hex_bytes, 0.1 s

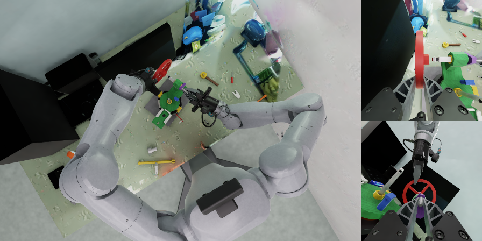R 20 971 174, -86 -21 47, 48 -63 61, 8. L -112 960 219, 31 87 39, 79 0 -62, 12. Camera 1154, 0 100 4, 100 0 0

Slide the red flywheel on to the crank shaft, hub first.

8037F780683C7FE720FFF800800800800800800FFF
